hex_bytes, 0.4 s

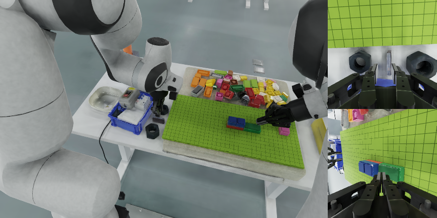R 370 613 500, -69 70 19, 68 71 -18, 1. L -20 665 599, -1 100 1, -28 1 -96, 26. Camera 679, 0 74 68, 100 0 0

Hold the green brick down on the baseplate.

7EC87C87B800800800FF1BCC7B26237FB7FE7DD69E
